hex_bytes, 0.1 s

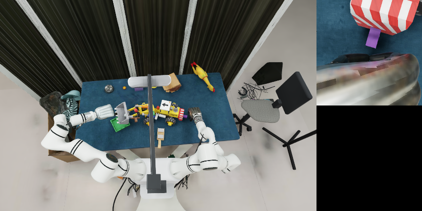R 236 1324 570, -33 94 -5, -5 3 100, 0, tips -3 96 109, -19 100 141, -18 82 83, -33 77 73, -53 77 67. L -327 1147 509, 5 99 16, 91 -11 39, 25, tips -5 94 136, 14 115 159, 19 77 104, 39 77 99, 54 76 80. Camera 1356, 0 89 45, 100 0 0

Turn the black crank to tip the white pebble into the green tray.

7FA802800800800800FFF8008008008008008008008008008008008008008008007F58A37A67DF7D0826A6F8027F680C800800800800800800800800800800800800
